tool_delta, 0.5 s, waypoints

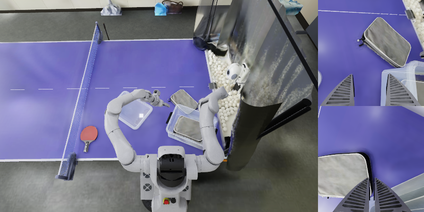R 350 1414 728, -23 96 16, 49 25 -83, 10. L 31 1365 729, 45 87 20, 88 -39 -27, 80. Camera 1517, -1 88 47, 100 2 0

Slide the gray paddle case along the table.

R506499516499503508499 L527525560491518508499
